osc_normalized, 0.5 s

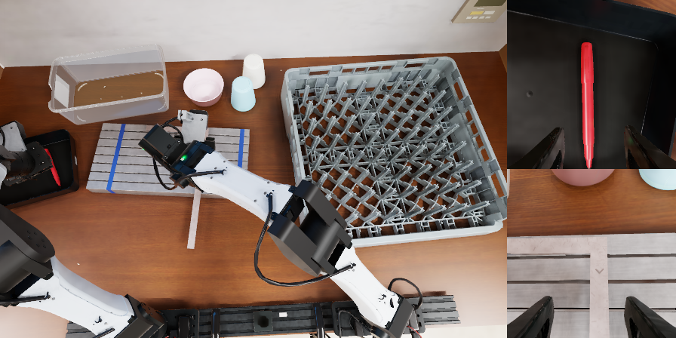R 427 154 89, 68 -1 -73, -10 -99 -8, 47. L 393 559 80, 41 20 -89, 47 -88 2, 40. Camera 71 25 795, 37 -2 -93, -4 -100 0

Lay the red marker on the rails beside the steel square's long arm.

[-0.148, -0.293, 0.262, -0.049, -0.048, 0.034, -0.04, 0.000, 0.000, 0.000, 0.000, 0.000, 0.000, 0.12]
